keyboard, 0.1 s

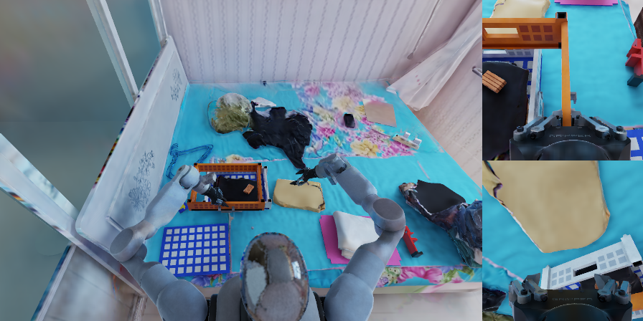R 297 1068 828, -55 76 34, -53 0 -85, 82. L -75 1054 647, 55 83 0, 0 0 -100, 12. Camera 1236, 0 74 67, 100 0 0

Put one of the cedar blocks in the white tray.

L> d10 f1 w17 x12
